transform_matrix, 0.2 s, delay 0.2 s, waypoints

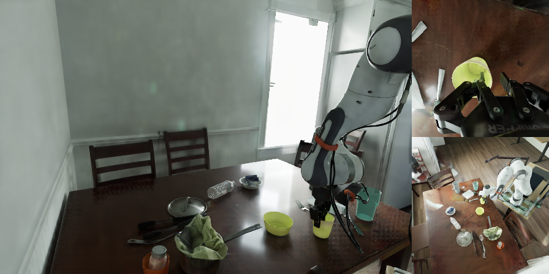R 308 -327 75, -2 -11 -99, 21 97 -11, 38. Camera 184 570 580, 60 -77 -22, -79 -62 3
matrix: -0.977 0.213 -0.017 0.308 0.213 0.971 -0.106 -0.327 -0.006 -0.107 -0.994 0.075; gripper: 0.038

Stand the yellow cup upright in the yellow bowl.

matrix: -0.978 0.207 -0.024 0.310 0.208 0.972 -0.105 -0.331 0.001 -0.108 -0.994 0.070; gripper: 0.000
